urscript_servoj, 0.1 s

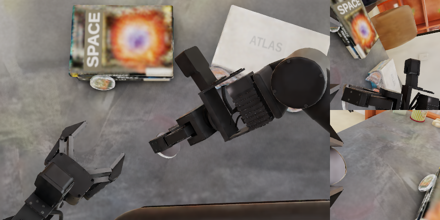R joints -28 -28 51 -93 -89 69 -10, 279 34 100, -19 67 -72, 48 -57 -67, 61. L joints -10 75 -81 -123 28 -16 32, 269 148 161, 73 -56 -38, -64 -76 -12, 83. Camera 154 38 911, 22 -1 -98, -2 -100 0
servoj([-0.4806, -0.4929, 0.8921, -1.6232, -1.5576, 1.2045, -0.1772]) # right
rq_move(109) # right
servoj([-0.1719, 1.3072, -1.4145, -2.1437, 0.4959, -0.2752, 0.5501]) # left
rq_move(57) # left

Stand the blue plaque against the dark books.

servoj([-0.6086, -0.4162, 0.9473, -1.4132, -1.4694, 1.2405, 0.1792]) # right
rq_move(136) # right
servoj([-0.1243, 1.2226, -1.4322, -2.0053, 0.3729, -0.4221, 0.6150]) # left
rq_move(69) # left
